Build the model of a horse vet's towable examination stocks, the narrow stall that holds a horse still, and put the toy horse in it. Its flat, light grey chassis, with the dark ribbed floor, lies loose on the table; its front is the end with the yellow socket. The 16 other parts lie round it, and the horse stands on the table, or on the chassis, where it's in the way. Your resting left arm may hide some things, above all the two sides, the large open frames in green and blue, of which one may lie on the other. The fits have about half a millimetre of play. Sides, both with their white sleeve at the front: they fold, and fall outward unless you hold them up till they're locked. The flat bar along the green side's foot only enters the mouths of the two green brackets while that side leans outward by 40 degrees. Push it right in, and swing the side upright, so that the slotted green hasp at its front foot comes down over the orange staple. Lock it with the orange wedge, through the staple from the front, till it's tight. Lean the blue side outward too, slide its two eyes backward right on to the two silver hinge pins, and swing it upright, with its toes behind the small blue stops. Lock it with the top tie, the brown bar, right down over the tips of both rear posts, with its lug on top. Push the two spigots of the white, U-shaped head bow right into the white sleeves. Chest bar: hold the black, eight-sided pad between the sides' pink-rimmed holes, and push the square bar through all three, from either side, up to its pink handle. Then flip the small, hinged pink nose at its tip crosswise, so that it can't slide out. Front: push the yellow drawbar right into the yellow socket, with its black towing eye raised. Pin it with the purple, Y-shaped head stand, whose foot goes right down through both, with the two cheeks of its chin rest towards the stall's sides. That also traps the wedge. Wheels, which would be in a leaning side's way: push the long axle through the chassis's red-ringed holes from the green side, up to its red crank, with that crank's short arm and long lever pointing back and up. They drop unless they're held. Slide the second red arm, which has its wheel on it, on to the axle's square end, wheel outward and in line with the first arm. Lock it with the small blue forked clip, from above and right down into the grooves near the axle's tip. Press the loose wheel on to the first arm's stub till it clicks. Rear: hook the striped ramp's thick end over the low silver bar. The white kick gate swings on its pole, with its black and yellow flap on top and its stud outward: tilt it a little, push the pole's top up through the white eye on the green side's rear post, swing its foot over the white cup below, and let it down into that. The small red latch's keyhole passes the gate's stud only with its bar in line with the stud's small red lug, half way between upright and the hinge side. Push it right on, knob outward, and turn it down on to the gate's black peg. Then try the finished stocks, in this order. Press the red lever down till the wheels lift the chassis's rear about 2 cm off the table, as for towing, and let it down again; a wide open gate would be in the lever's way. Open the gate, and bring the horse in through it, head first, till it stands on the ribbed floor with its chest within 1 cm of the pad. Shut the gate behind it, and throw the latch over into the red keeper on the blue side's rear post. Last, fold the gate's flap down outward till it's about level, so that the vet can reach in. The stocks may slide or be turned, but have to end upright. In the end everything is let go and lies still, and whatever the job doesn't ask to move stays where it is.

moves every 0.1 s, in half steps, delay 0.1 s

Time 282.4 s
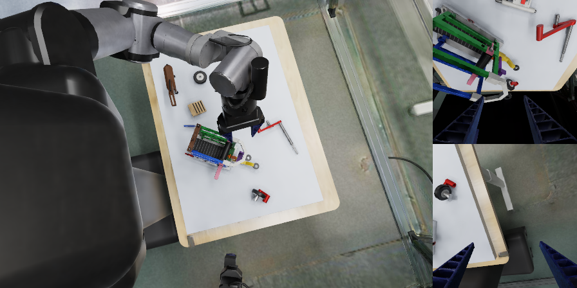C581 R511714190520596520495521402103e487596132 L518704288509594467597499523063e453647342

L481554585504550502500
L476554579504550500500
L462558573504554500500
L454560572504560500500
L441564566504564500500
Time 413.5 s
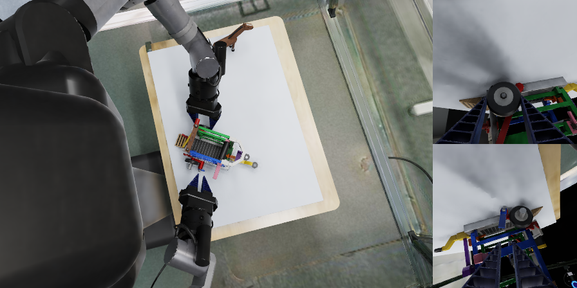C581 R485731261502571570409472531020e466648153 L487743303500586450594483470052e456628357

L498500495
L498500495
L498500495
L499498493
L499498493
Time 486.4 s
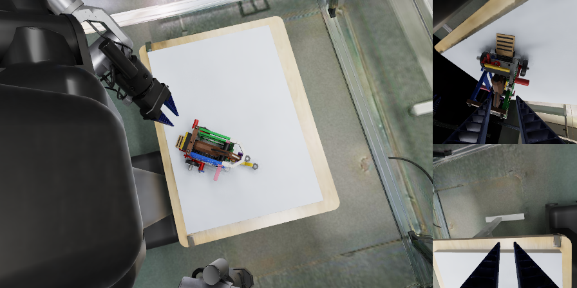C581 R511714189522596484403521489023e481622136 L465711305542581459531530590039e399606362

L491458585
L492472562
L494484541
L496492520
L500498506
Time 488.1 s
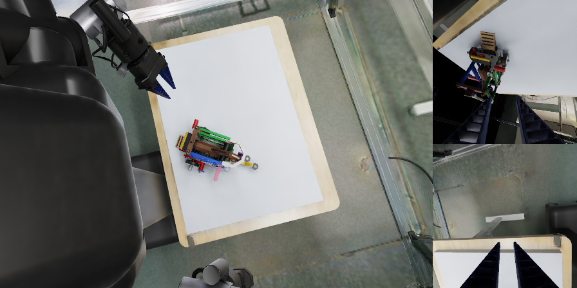C581 R511714189522596484403521489023e481622136 L464702321542581459531529590039e408586367

done
